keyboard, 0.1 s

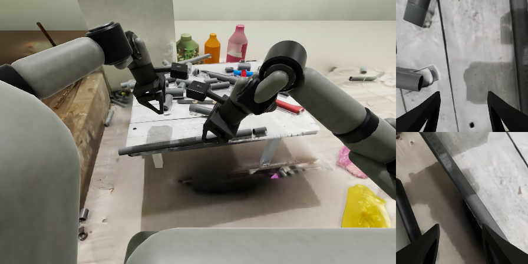R 30 368 351, -46 87 18, 38 0 93, 45. L -108 359 454, 26 97 1, 2 0 -100, 50. Base. Camera 440, 0 72 69, 100 0 0

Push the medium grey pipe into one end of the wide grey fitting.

R> z2 B 5 0 0.0
